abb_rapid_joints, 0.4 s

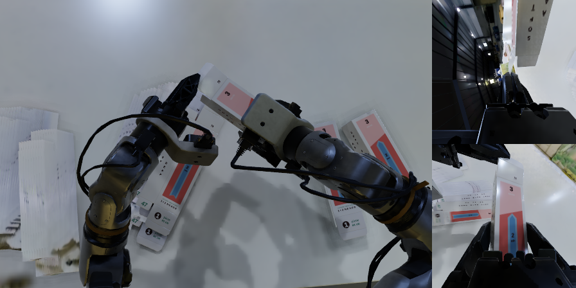R joints -70 -59 36 -19 80 67 -3, 336 -53 149, 55 48 -68, 77 -60 21, 54. L joints -41 19 -3 -16 59 -16 -58, 385 37 188, 81 -55 -20, -8 23 -97, 2. Camera 102 13 916, 25 -1 -97, -3 -100 0
T_ROB_R: MoveAbsJ [-70.3,-59.0,35.7,-18.5,80.4,66.6,-2.9], vmax, fine, tool0;
T_ROB_R: g_MoveTo 54.5;
T_ROB_L: MoveAbsJ [-41.1,19.5,-2.8,-15.7,59.4,-15.7,-58.4], vmax, fine, tool0;
T_ROB_L: g_MoveTo 1.5;

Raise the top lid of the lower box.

T_ROB_R: MoveAbsJ [-69.9,-59.2,35.8,-18.7,80.2,66.0,-2.1], vmax, fine, tool0;
T_ROB_R: g_MoveTo 40.4;
T_ROB_L: MoveAbsJ [-46.4,20.3,-3.7,-16.2,57.0,-11.9,-70.1], vmax, fine, tool0;
T_ROB_L: g_MoveTo 0.0;
